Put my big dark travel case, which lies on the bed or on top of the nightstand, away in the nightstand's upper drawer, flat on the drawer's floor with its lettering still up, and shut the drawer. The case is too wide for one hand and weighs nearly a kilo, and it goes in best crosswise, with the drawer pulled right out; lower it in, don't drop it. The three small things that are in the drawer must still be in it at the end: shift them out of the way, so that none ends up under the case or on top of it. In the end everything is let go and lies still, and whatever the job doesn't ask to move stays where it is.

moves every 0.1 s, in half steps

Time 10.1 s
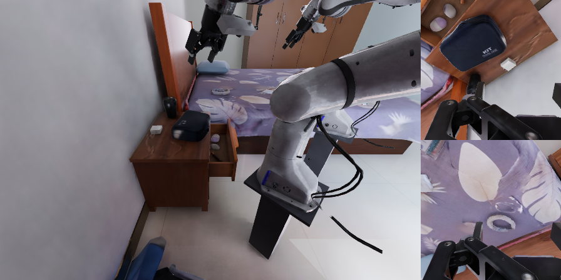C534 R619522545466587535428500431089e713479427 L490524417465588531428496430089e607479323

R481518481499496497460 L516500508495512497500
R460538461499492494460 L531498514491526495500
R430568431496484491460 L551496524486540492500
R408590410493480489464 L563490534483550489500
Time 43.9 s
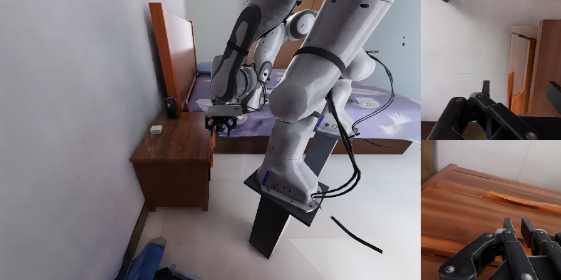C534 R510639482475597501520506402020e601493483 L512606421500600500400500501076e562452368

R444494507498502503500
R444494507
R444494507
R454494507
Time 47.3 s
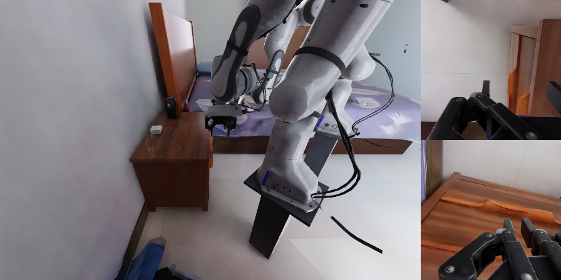C534 R524627483473596501519506402020e611479482 L512606421500600500400500502076e562452369

hold
hold
hold
hold
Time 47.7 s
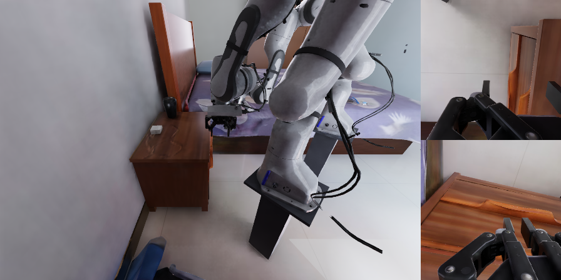C534 R524627482473596501519506402020e611479482 L512606421500600500400500502076e562452369

hold
hold
hold
hold
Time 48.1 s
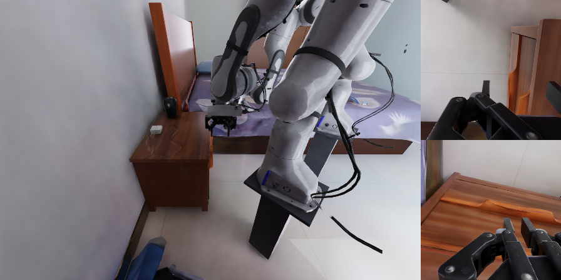C534 R524627482473596501518506402020e611479482 L512606421500600500400500502076e562452369

hold
hold
hold
hold
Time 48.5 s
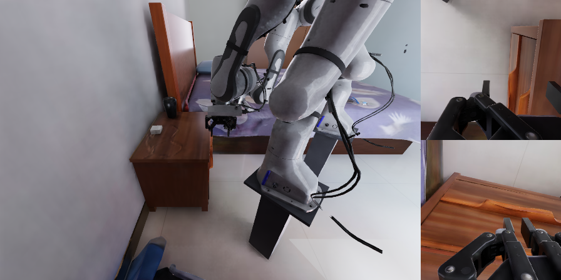C534 R524627482473596501518506402020e611479482 L512606421500600500400500501076e562452369

hold
hold
hold
hold
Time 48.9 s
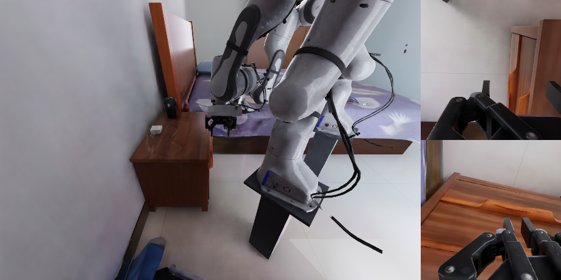C534 R524627482473596501518506402020e611479482 L512606421500600500400500501076e562452369

done
